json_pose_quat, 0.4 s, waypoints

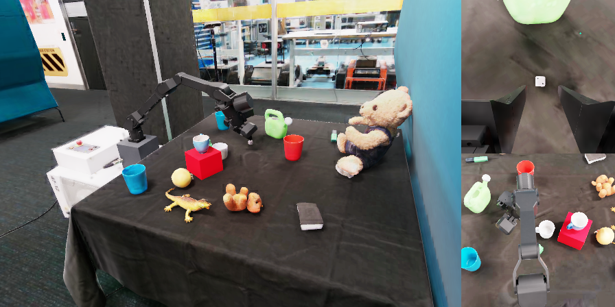R 551 107 44, 27 42 -87, 83 -56 -1, 43. Camera 1005 -913 536, -42 79 -46, 90 44 -7
{"arm": {"position": [0.551, 0.107, 0.044], "rotation": [0.124, -0.853, -0.454, -0.227], "gripper": 0.043}}

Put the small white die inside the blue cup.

{"arm": {"position": [0.560, 0.122, 0.020], "rotation": [0.123, -0.855, -0.450, -0.227], "gripper": 0.042}}
